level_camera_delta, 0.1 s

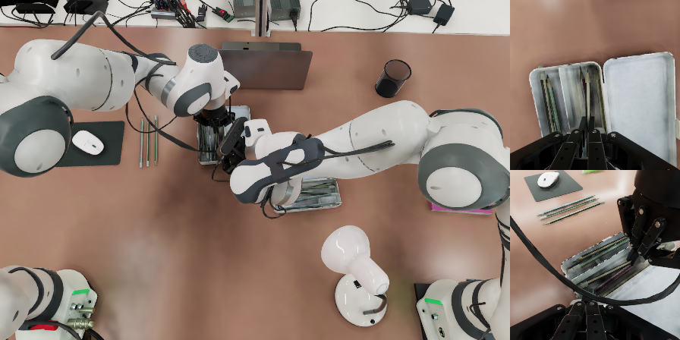R -90 930 447, -60 74 31, 45 -1 89, 1. L -118 943 555, 0 100 0, 100 0 -2, 5. Camera 965, 1 92 39, 100 -1 0

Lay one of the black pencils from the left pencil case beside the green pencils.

R505503495498500499499 L500478501500500500495
